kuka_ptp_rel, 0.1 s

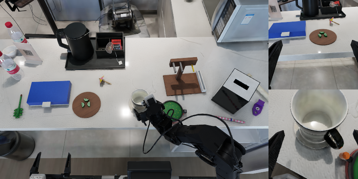R joints 46 117 -53 -31 -18 10, 362 -19 98, 74 37 -56, 44 -90 0, 101. L joints 2 1 -2 -1 -2 2, 119 327 187, 100 -1 -1, -1 -100 -4, 101. Camera 2 28 918, 48 1 -88, 1 -100 0

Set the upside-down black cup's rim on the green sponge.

R: PTP_REL {A1 -0.59, A2 1.45, A3 -1.32, A4 -0.30, A5 1.18, A6 -0.23}
